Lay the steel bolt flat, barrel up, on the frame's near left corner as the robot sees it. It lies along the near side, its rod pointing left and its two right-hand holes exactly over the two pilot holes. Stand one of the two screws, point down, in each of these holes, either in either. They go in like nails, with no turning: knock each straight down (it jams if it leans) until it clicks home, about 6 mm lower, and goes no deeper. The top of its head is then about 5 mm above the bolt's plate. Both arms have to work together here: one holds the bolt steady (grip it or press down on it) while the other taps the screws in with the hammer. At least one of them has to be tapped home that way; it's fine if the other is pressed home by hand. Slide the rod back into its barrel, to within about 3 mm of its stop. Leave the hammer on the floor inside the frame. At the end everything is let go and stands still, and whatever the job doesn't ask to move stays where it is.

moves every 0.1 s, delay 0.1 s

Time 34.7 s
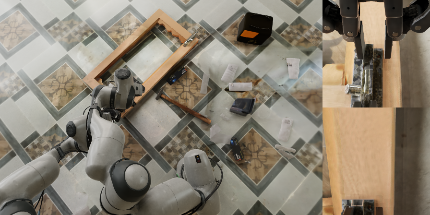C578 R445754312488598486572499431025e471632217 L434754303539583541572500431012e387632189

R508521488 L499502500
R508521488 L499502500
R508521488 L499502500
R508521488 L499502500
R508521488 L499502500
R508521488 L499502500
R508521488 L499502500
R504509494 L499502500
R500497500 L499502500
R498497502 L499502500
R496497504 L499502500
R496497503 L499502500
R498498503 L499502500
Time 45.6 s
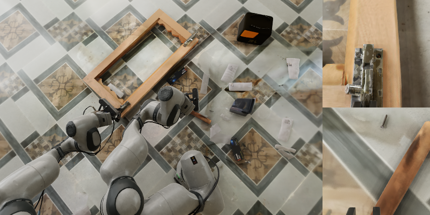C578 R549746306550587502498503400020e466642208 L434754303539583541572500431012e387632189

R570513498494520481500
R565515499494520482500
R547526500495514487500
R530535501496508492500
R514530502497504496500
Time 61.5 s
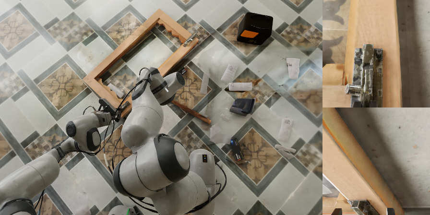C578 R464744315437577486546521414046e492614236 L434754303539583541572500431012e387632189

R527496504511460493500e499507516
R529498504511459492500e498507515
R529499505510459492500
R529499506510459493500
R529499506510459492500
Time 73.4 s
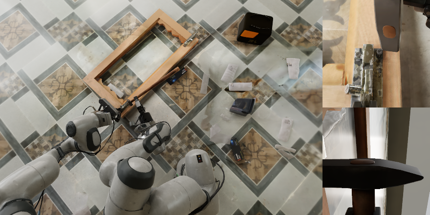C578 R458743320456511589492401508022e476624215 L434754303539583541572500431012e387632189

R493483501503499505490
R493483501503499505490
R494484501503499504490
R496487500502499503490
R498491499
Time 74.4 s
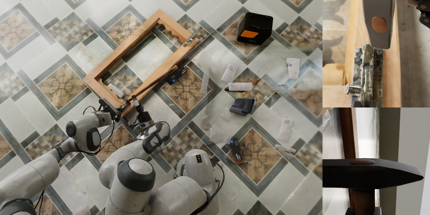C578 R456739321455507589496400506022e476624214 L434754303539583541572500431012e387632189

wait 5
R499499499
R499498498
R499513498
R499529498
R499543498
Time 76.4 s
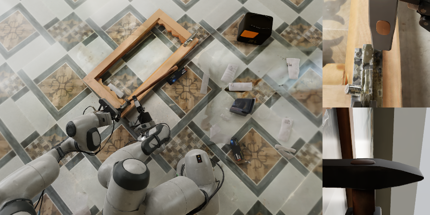C578 R456738321455502589499400502022e474627214 L434754303539583541573500431012e387632189

R500503496496499497490
R499507496496499497490
R499508498497499496490
R498508498497499497490
R498506499498499497490
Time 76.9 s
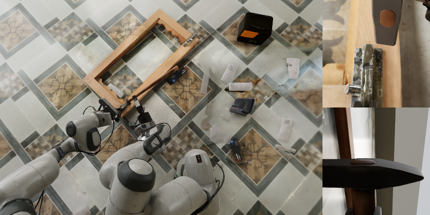C578 R456738320455505589497400505022e477624214 L434754303539583541573500431012e387632189

R498503500
R499501501
hold
hold
hold
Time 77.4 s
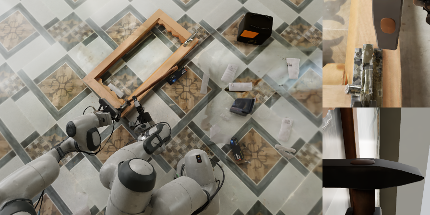C578 R456739320454507589496400505022e477623215 L434754303539583541573500431012e387632189

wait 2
R515498517
R531494534
R537490542495507498490
R537488543490514496490
R521484533483521494490
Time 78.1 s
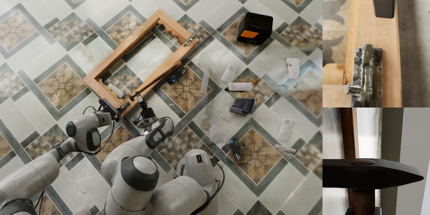C578 R467737331462514591490401511022e483618218 L434754303539583541573500431012e387632189

R502477523479526492490
R488472518474526492490
R482471515470526492490
R480477517466521493490
R484485518468515494490
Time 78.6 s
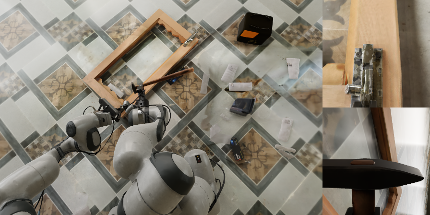C578 R467731337496547588488412546022e497607223 L434754303539583541573500431012e387632189

R482488520475508496490
R484497520480503495490
R484502521483500496490
R484508521484499495490
R484509522482498495490
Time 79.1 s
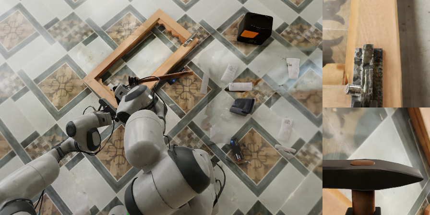C578 R464728342504573568488432573022e503605229 L434754303539583541573500431012e387632189

R484512522483496494490
R484512519481493495490
R486513520480492494490
R488514515481492494490
R485521515478488492490
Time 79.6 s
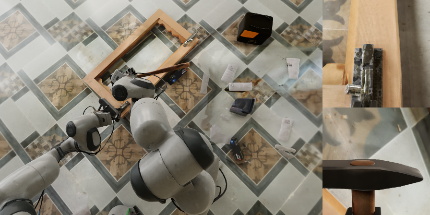C578 R460731352503587549474453585021e506607241 L434754303539583541573500431012e387632189

R485523508482490493490
R481533512478486492490
R478545516475481489490 L500500500500499499514
R475556521472476486490 L500499500500499499511
R473565522474475486490 L500499500500499499511
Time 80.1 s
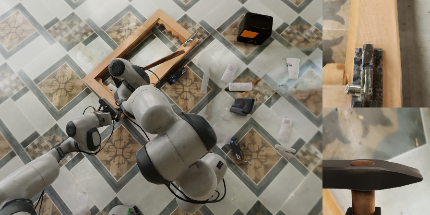C578 R458734357506595530451477584021e507612251 L434754302538583541573500432020e387632189

R471572520476476487490 L502496502
R474580511482485492490 L507492506
R476585502486494496490 L510491508
R481573494490500499490 L512491511
R484559490492502500490e482538519 L515491514
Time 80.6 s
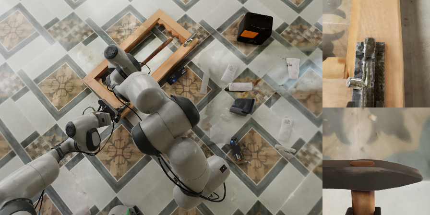C578 R455753365514598517431497572021e501626266 L434755303539583540573499432023e387632190

R486542488493503501490e486527512 L516491516
R486531488494503502490 L516492517
R488526488495504501490 L515492517
R489526487495504501490 L515492517
R489528486495504501524 L512492514
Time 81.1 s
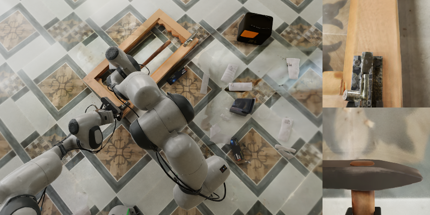C578 R454756366513598516430497572021e500630268 L437755306539583540573499432023e389632192

R490530485495504501524 L510492511
R490530484495504500524 L508492509
R490531483495504500516 L506492508
R491532482494504500507 L506492507
R491533481494504500500 L506492507
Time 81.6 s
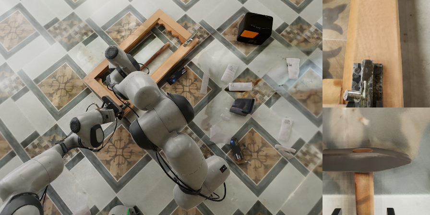C578 R453755367512598517430496572046e499631268 L438755307538583540573499432023e390633193

R492534481494504500500 L506493506
R493531483494504500500 L506493505
R495524488496503500500 L504494503
R498513494497503500500 L502496501
R499504498 L500498499
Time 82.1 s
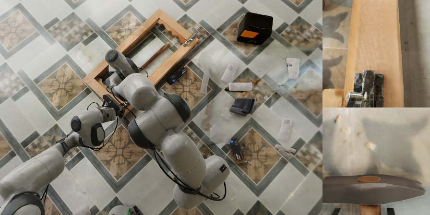C578 R451764362513598512432500573046e497634269 L439753309539582541573499432023e390633194

R500497500
R500495500
R501496499
R502498498
R502499498
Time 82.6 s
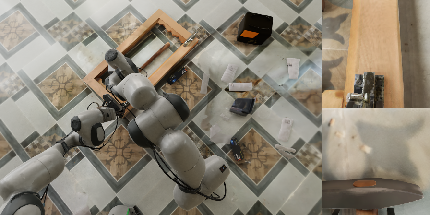C578 R451763363513599511433500574046e497635270 L440753309539582541573499432023e390633194

R502499498 L500500498
R502499498 L499501498
R502498498 L500501497
R501498497 L500501497
R501498497 L500501498
R502499497
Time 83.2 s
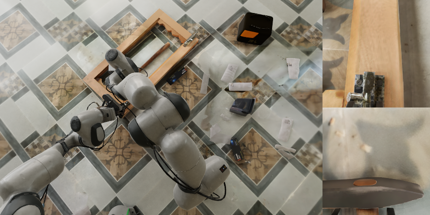C578 R451763363512599511434500575046e497635270 L439753309539582541573499432023e390633194

R502499498
R502500498
R502500499
hold
hold
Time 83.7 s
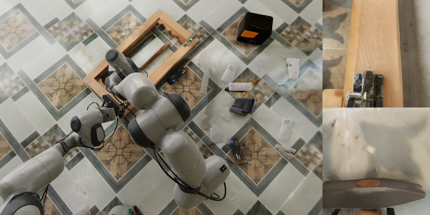C578 R451763362513599511434500575046e497635270 L439753309539582541573499432023e390633194

hold
hold
hold
L501500501
L502500502
L502500502
L502500502
L502500502
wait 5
L501501503
L502501504
L502501504
L502501503
L502502503
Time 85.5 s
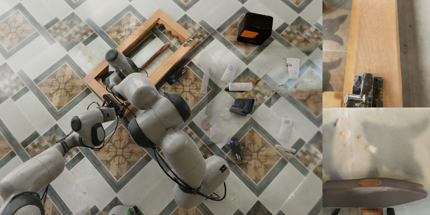C578 R451763362513599511433500574046e498634270 L440753309539582541573499432023e390633194

L502502503
L502502502
L502502502
L502502502
L502502502
R500487500 L497502497
R500473500 L492502491
R502459500 L487502486
R506449499 L483502481
R508458495 L484501482
R511459493 L489499485
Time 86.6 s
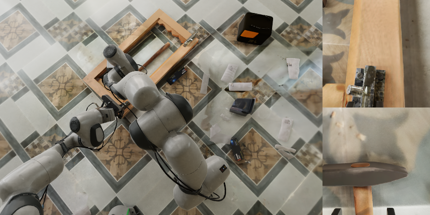C578 R451750366511598514433497574046e500629267 L436754306539583541574498433023e389633193

R513463492497500498500 L495497489
R514466492497500498500 L498496492
R512475492497500498500 L499496493502502501500
R511478492497501498500 L498496493
R510481492497501498500 L497497494
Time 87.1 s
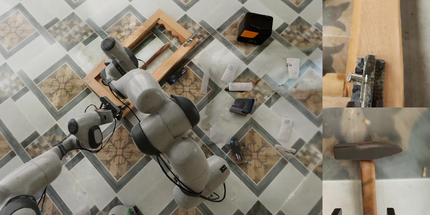C578 R453740366511598514433497574046e502624264 L436754305539583541574498432023e388632191

R509482492497501498500 L497498496
R508483493 L498499498
R508485493
R508486493 L501500502
R507487493 L501500502
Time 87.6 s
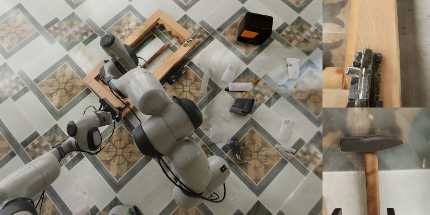C578 R455734366512598514433498574046e504621263 L435753304539582541573500432023e388631190

R507487493 L501500502
R507487493 L501500502
R506490493
R506493493
R505496493
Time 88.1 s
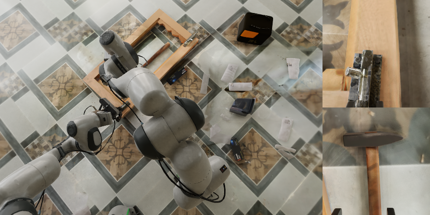C578 R455731366512598514433498574046e505620262 L435753304539582542573500432023e388631190

R505497493
R504498493
R504498493
R503497494
R501497496
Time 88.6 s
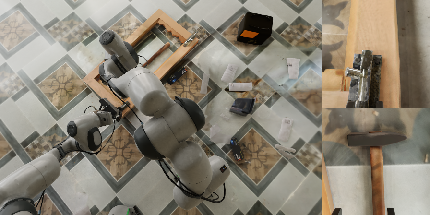C578 R456731365513598512433500574046e505620262 L436753304539582542573500432023e388631190

R500498498
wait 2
R499501499
R499501499
R499501500
hold
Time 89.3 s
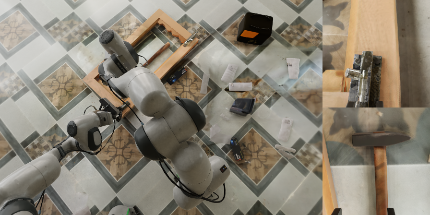C578 R457730364514598511433501574046e505619262 L436753304539582542573500432023e388631190

hold
hold
L500502500499500500477
L499503500499499500477
L499503500499499500481
L500503499499499500489
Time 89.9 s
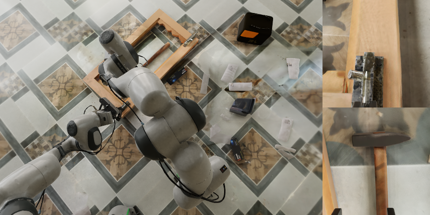C578 R457730364513598511433501574046e505619262 L436753304539582542574500432012e388631190

L500503499500500500489
L500503499500500500489
L500503499500500500515
L500502499500500500515
L500502499500500500515
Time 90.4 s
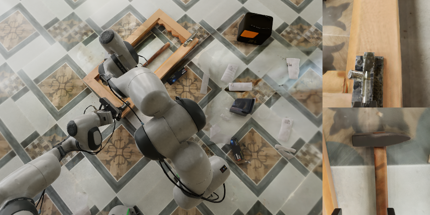C578 R457730364513598511433501574046e505619262 L435753304538582542574500433020e388631190

L500500500500500500506
L498491499
L496484497
L489468489
L482453480
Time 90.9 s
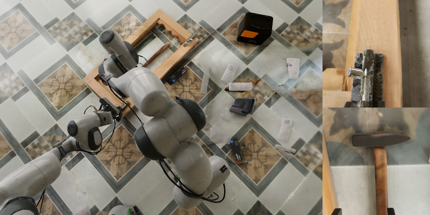C578 R457730364513598511433501574046e505619262 L435750305539581543574500433027e387629186

L475443469
L471441460498501502500
L478459463497502503500
L488478469497503503500
L499493477497503503500
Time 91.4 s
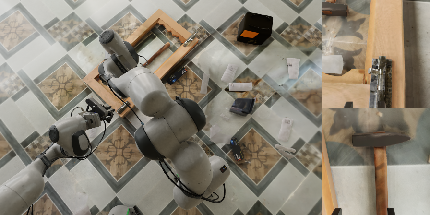C578 R457730364513598511433501574046e505619262 L426734299539581545576500435027e384624174

L505498484497503502500
L505498488498503502500
L502497490498503502500
L499497491498502503500
L497497493
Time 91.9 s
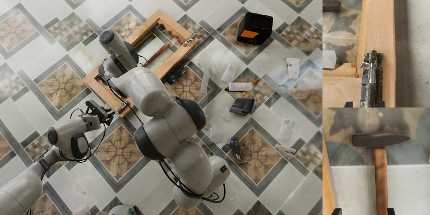C578 R457730364513598511433501574046e505619262 L428734296540581542574499433027e385622172

L496498495
L498499498
L499500499
hold
hold
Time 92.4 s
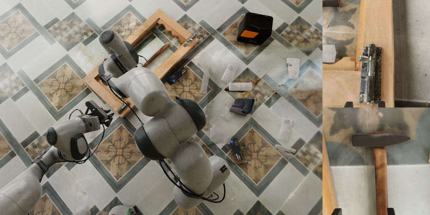C578 R457730364513598511433501574046e505620262 L427733294538583541574500432027e387619171

L501500502
L501500502
L501500502
L501500502
L501500502
L501500502
L501500502
L501500502
L501500502
L501500502
L501500502
L500500502
L500499502
L499499502
L499499502
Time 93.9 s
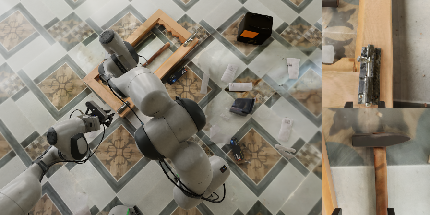C578 R456730364513598511433501574046e505620262 L427733295538583541574499433027e386620171

hold
hold
hold
hold
hold
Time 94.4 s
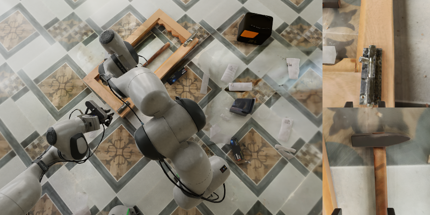C578 R456730364513598511433501574046e505620262 L427733295538582542574500433027e386620171

hold
hold
hold
hold
hold
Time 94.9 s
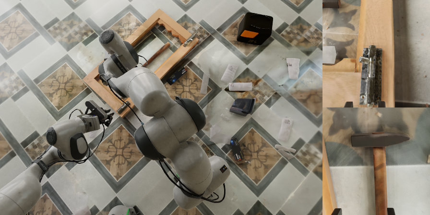C578 R456730364513598511433501574046e505620262 L427733295538582542574500433027e386620171

hold
hold
hold
hold
hold
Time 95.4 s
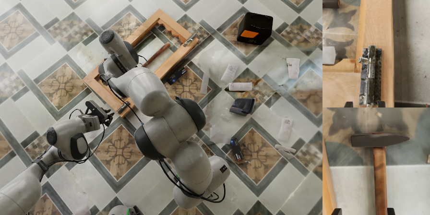C578 R456730364513598511433501574046e505620262 L427733295538582541574500432027e386620171

done
